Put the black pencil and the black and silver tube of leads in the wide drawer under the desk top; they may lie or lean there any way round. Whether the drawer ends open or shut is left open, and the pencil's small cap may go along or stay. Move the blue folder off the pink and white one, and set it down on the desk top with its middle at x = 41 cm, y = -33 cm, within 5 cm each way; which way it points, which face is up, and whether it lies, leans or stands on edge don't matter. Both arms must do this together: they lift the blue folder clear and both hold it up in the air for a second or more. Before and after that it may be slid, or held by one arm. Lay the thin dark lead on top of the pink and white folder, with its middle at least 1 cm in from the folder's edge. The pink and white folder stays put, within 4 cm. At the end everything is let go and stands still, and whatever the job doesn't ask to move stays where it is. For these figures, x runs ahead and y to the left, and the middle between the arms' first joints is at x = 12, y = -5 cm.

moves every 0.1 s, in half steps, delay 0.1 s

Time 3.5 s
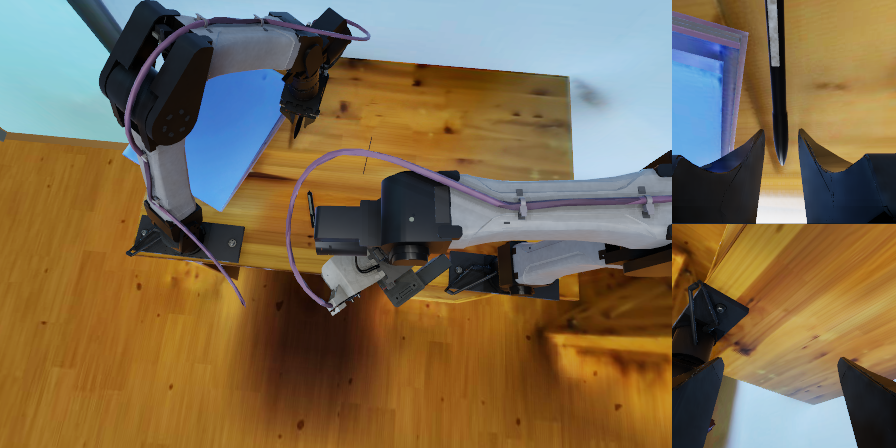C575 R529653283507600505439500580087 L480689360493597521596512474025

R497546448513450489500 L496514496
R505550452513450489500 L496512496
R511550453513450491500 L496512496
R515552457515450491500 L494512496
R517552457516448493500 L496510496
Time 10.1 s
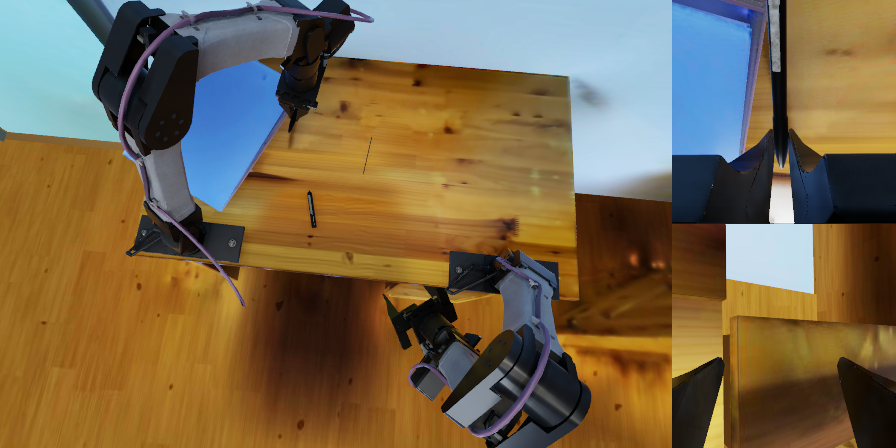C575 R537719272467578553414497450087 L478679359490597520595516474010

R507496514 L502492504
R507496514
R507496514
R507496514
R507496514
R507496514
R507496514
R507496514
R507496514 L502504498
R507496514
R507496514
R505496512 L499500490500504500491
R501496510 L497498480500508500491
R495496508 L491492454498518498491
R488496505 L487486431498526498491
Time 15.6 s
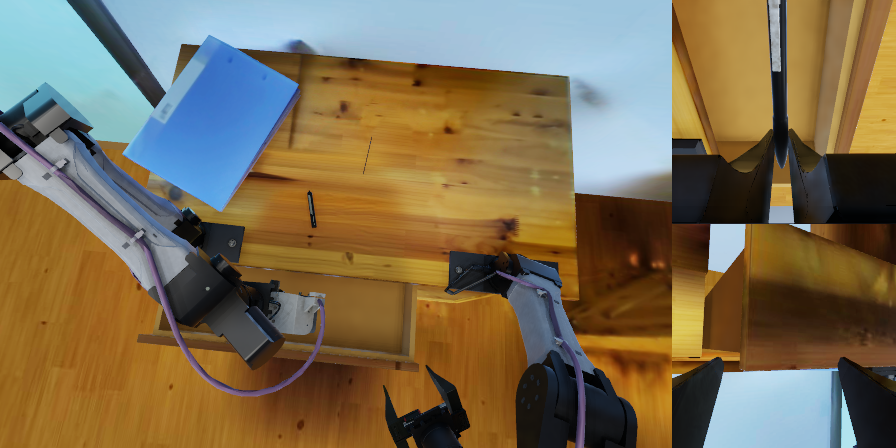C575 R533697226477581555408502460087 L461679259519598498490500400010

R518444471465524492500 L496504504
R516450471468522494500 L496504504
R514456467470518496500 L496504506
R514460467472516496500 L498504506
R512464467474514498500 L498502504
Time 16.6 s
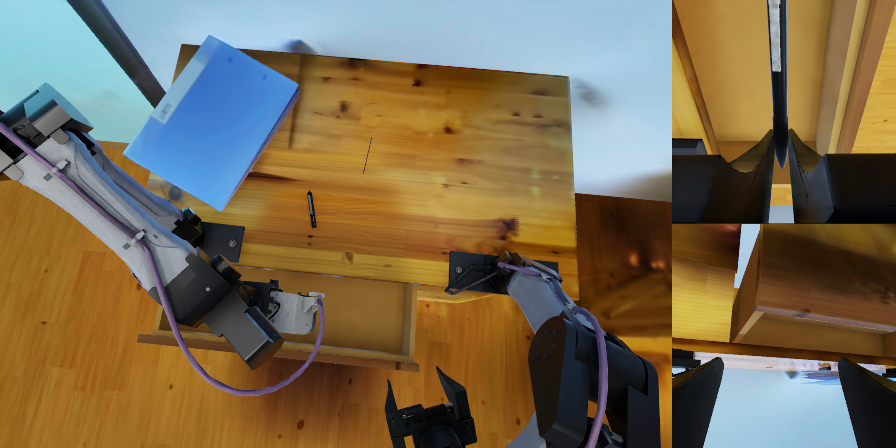C575 R535685228490588547403503475087 L461680259519598499490500400010

R505470458476510502500
R503476456476508502500
R503476456476506502500
R501476456476506504500
R501476456476506504500
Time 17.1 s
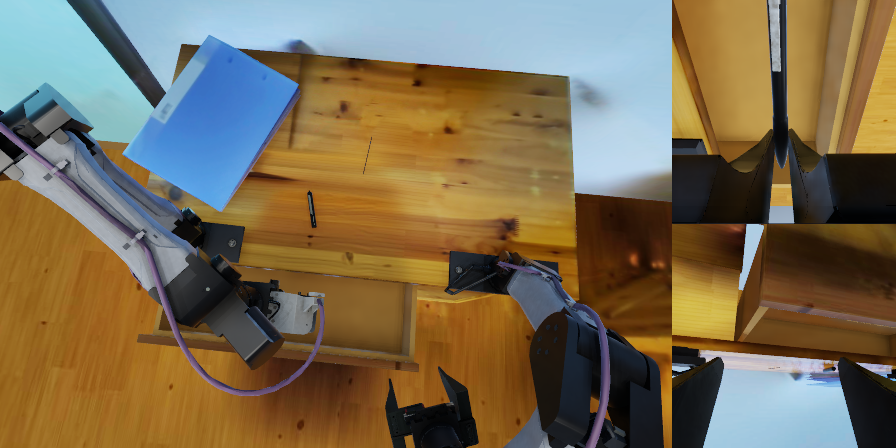C575 R535684228492589545403503477087 L461680259519598499490500400010

R502480464480506503500
R505490478488504501500
R505498490
R504502496
R500500496
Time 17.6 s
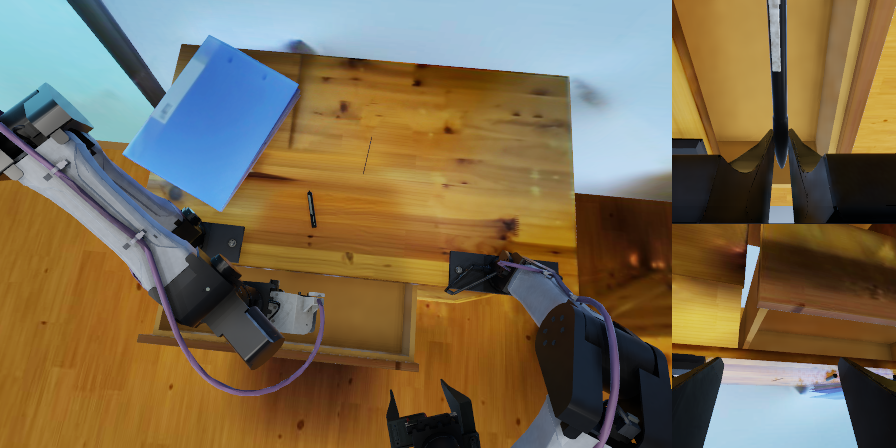C575 R535681224492593537402500480087 L461680259519598499490500400010

hold
hold
hold
hold
L500510504
L500520506
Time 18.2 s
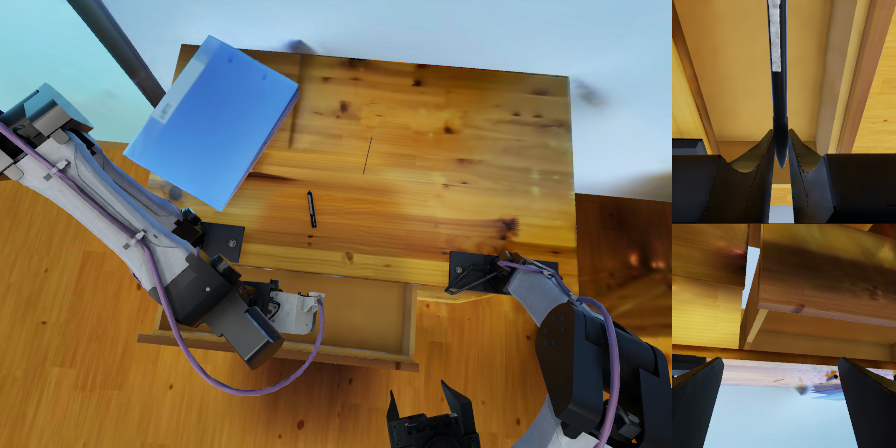C575 R535681223492593537402500480087 L461680260519598499490501400010

L503540508
L505556510
L503572514
L501580514
L499582510
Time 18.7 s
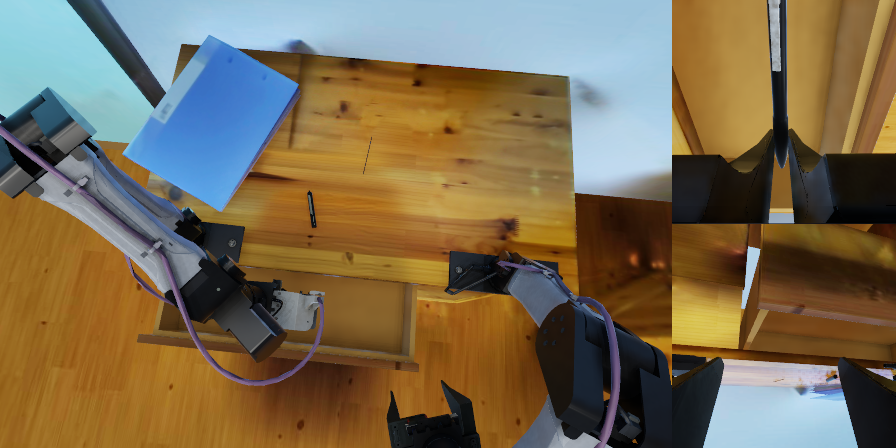C575 R535681223492593537402500480087 L461691260520598498490500400010

L497582508
L497582508
L497576508
L497552510
L499544508
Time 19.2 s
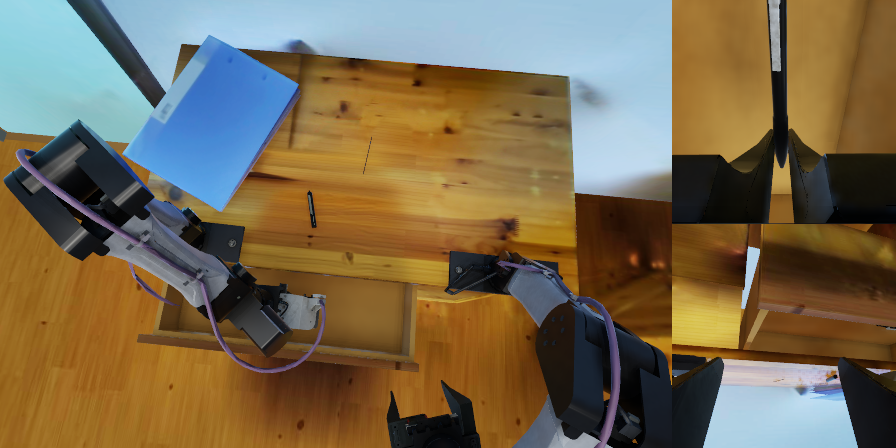C575 R535681223492593537402500480087 L461708261520598498490500400010

L502540502
L500540504
L498532506
L500526504
L502522502
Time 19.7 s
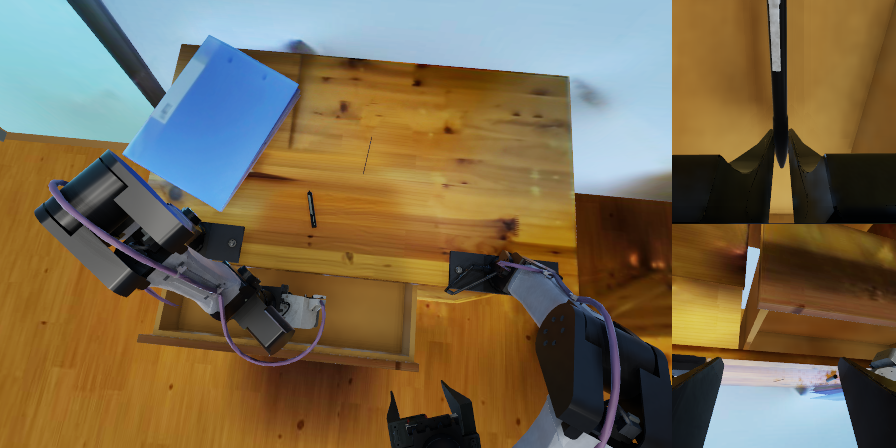C575 R535681223492593537402500480087 L461716261519598499490500400010

L502522504
L502520504
L500518504
L502516504
L502516502
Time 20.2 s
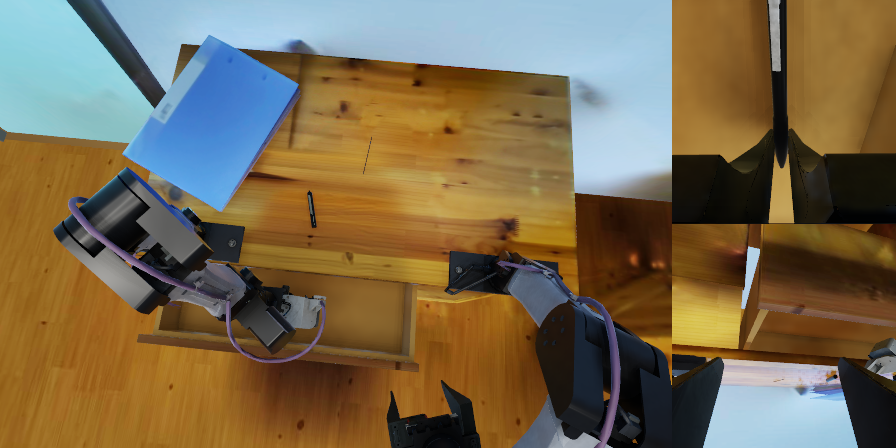C575 R535681223492593537402500480087 L461720261519598499490501401010

L502510502500502500525
L502506502500502500525
L504504502498502500519
L504504502
L502504502
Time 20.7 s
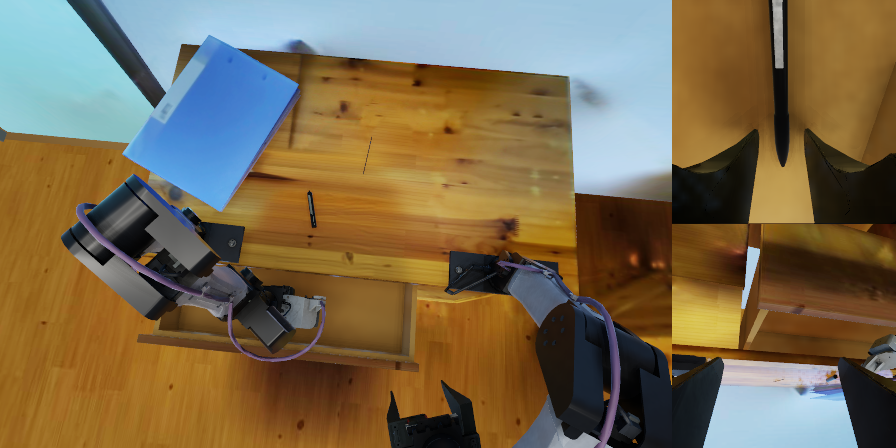C575 R535681223492593537402500480087 L460721262519598499490501401034

hold
hold
hold
hold
hold
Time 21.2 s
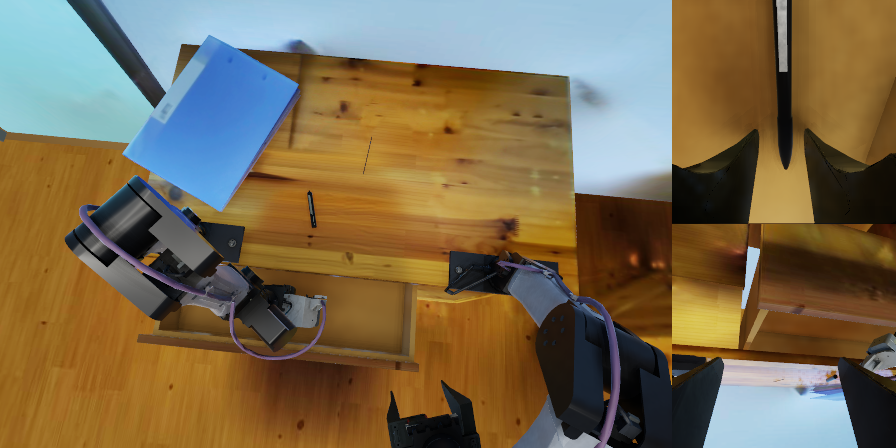C575 R535681223492593537402500480087 L461721262519598498489501401034

hold
hold
hold
R501500510 L500490500
R499498520 L502480500
R497494542496500498500 L502450498
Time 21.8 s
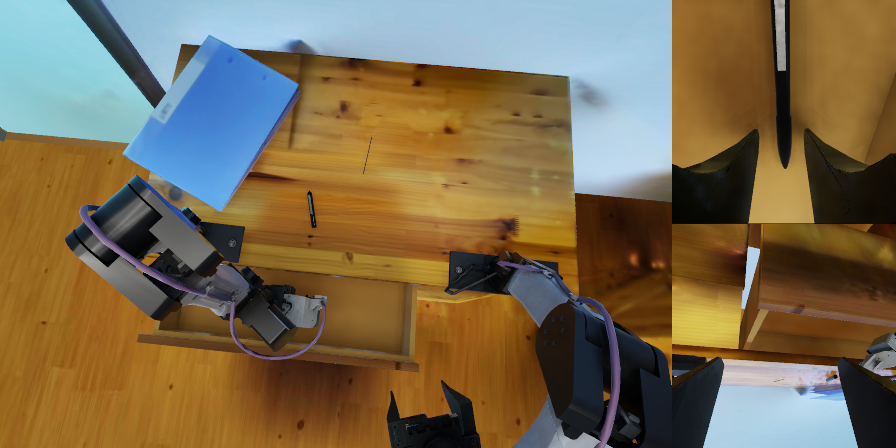C575 R535681223492593537402500480087 L460721262518598499489501401034

R496488566494500498500 L511422489
R496484560494500498500 L521430481493500490500
R494482559494500498494 L528428474491500489500
R496490558494500498494 L523420478493500492500
R497490568 L525406478493500490500
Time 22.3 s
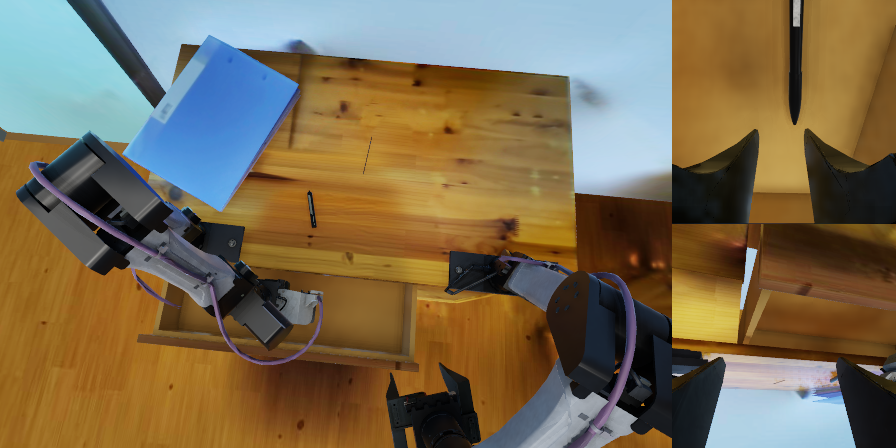C575 R535679231492594534402499480085 L458711264515599501489503401034

R497490548 L530430472491500487500
R497492548496498498500 L530428474491498489500
R500492556 L519420487495498492500
R499490568496500496500 L523404484493498490500
R497488576492498499494 L534402492489490489500
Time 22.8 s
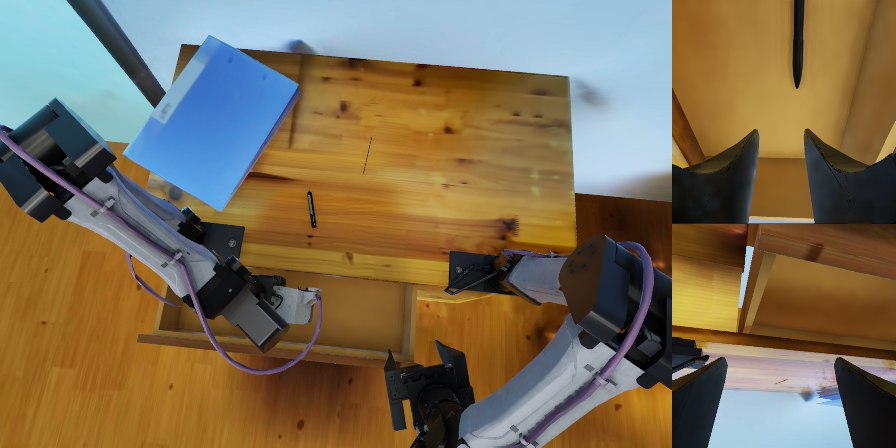C575 R534678240494595531402500481082 L457697265513599503489504401034

R496488584492498497494 L534404506491482491500
R500490566496496496500 L528430506493486492500
R498492564496496496500 L531444518493480492500
R499496576494496494500 L533450538494474496500
R496492590492498495494 L536452558494468496494
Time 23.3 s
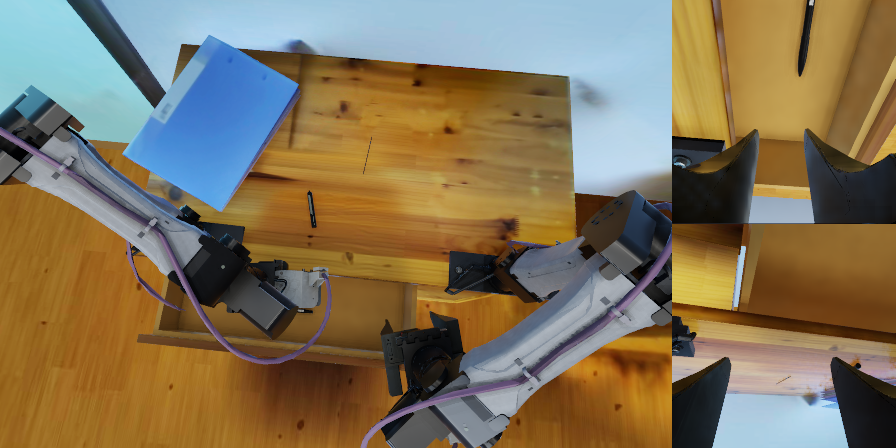C575 R532675253494596527402499482076 L461683268515599502499502400034

R492490591492494497494 L540456561494468494494
R488494587492492495494 L538462566496470496493
R486498585492490495500 L537466568496472496500
R477502580491490493500 L535470572496472496500
R473502574491488493500 L529472574496472498500
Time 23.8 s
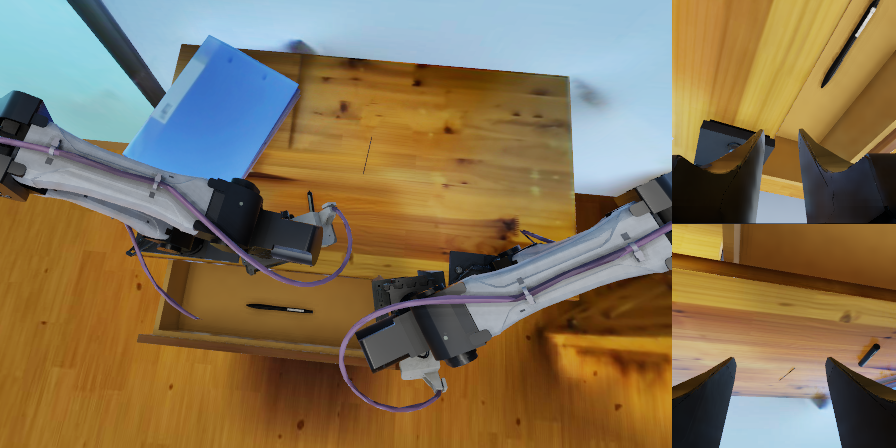C575 R527671273495598521401498487068 L467678285510599505531501405025

R460504567490488495495 L525474575498474500495
R446502560488488497494 L525474575498474500495
R435502552488488497494 L523476577498472500494
R431504549488490497500 L523476581496472500500
R429506545488490497500 L521478581496472500500
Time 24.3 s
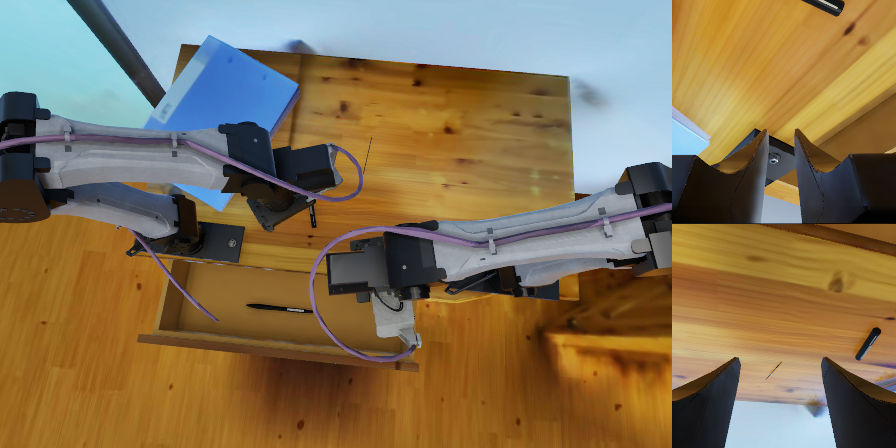C575 R519671286498599516401500487062 L470676300506600506552502415019

R427508543488492499500 L521478581498472498500
R427510543488494499494 L517480581498470498495
R429512543488494499494 L517482581498470498495
R431518543488496499494 L516486583498470500495
R433522543488496499500 L516488583498468500500
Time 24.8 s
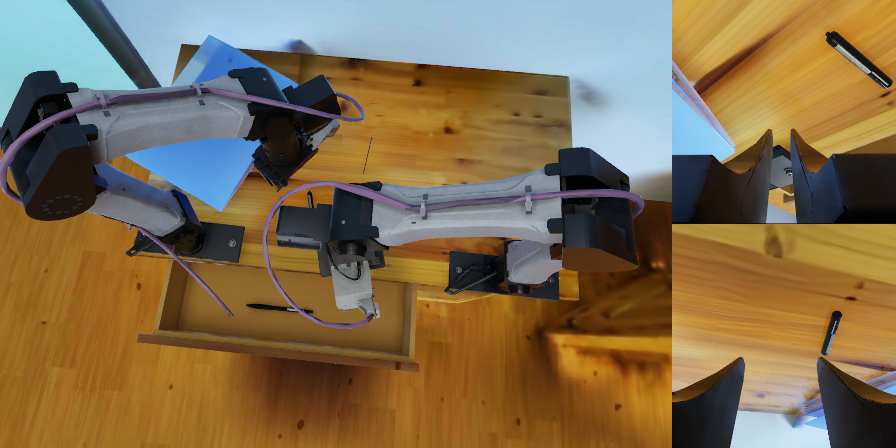C575 R502673297499600509401500485054 L472675319502600504574501433013

R439530542488498497500 L514492585498468500500
R441536542488498497500 L512496585498466498500
R454540533488498497500 L510500584496466498500
R468540524490498497500 L510502584496464498500
R485536513492498499500 L509504578498466498500
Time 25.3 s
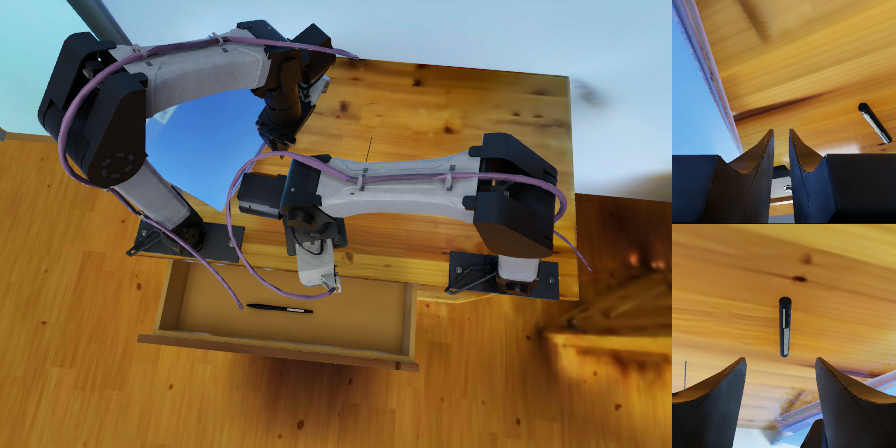C575 R488679305500600503401500484052 L472677337499600501588501452011

R495532508 L508504568498468498500
R500526506 L510502555500472498500
R506532506 L511504543500478498490
R512540505496502496500 L512508533502482498490
R518544505496502494500 L512508529502486496500
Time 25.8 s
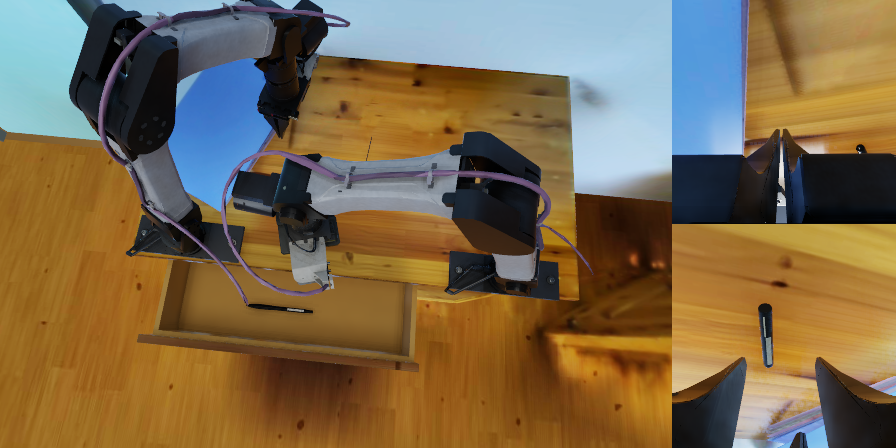C575 R485683305497600502402497483052 L472680348498600498595502468001

R524544502495502490500 L514506527502488496500
R524536502495502490500 L514500523504490496500
R522534505495502492500 L515500519504492496500
R520534505498502494500 L515502515504494496500
R522538503498502494500 L513506513504494498500
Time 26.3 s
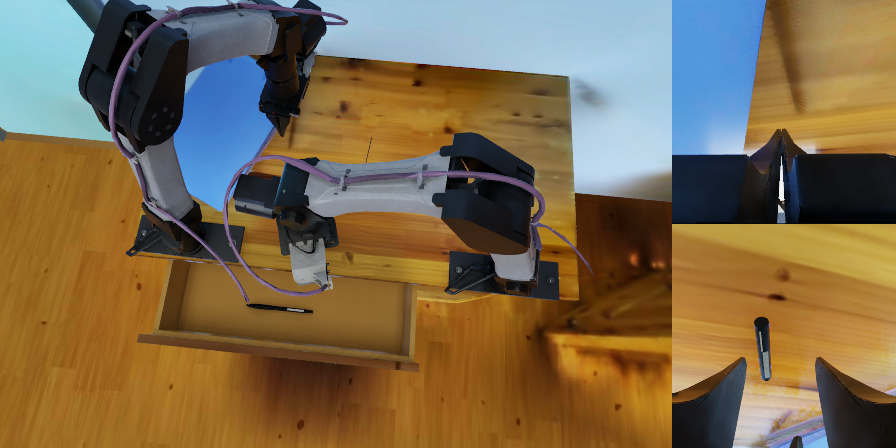C575 R484686305497600501401498483052 L472683350498600497596501472000

R524538502495502492500 L511506511504494498500
R524534502495502490500 L509502507
R522530503495502492500 L504500504
R520526505497502492500
R520522505498502494500
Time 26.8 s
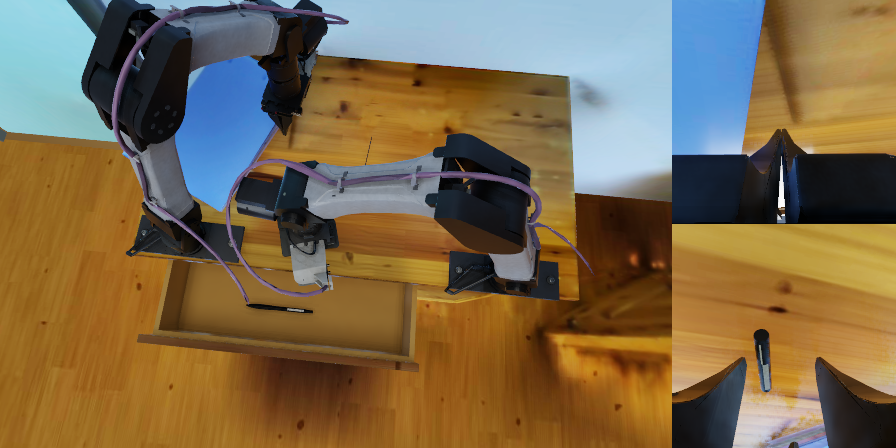C575 R485689305498600501401498483052 L473684352499600499596501473000

R522522505498502494500
R522520503498502494500
R522520503497502492500
R516514503498502494500
R512512503
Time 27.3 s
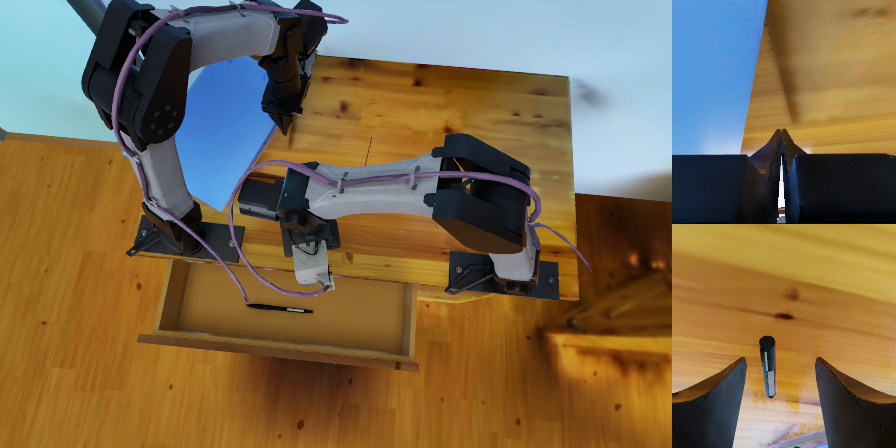C575 R486690305499600501401499483052 L473684352499600499597501474000

R512512503
R512512503
R512510503
R512512503
R512512503
R512512501
R512512501
R512512501
R512512501
R512512501498500496460 L498498504
R514512503498500496460 L492498507502498500500
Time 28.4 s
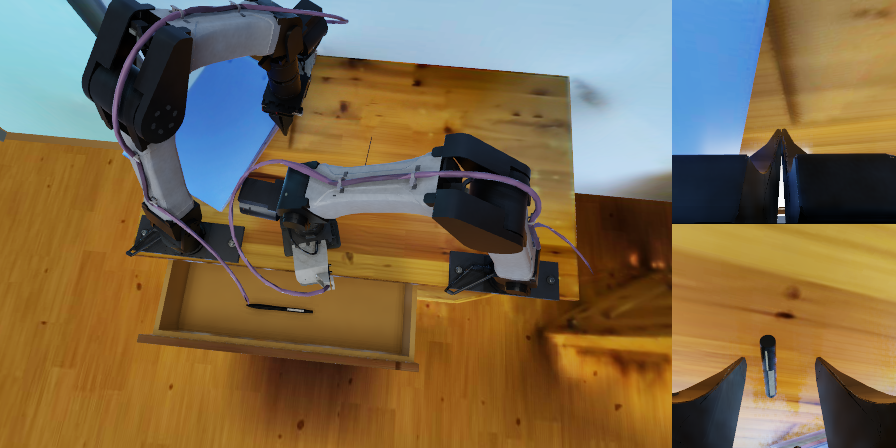C575 R486690306499600501401499483043 L473685352499600498597501475000

R518512501498500496466 L481498513504492500500
R518506499498500496487 L471498518506488500500
R522508499498500494491 L463496518508486499500
R522508499498502494491 L457494515508486499500
R522500499498502494491 L451492511510484501500
